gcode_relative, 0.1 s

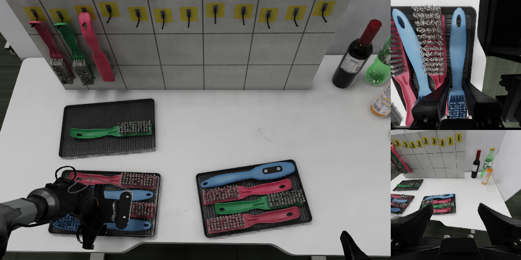R 102 -283 259, 86 16 -48, 13 -99 -10, 99. L 163 257 23, -2 1 -100, -100 3 2, 32. Camera -6 -2 853, 46 4 -89, 3 -100 -3

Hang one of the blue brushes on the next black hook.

T2 G91 G1 X-0.1 Y0.0 Z-2.1 A0.0 B0.0 C0.0 S30.3
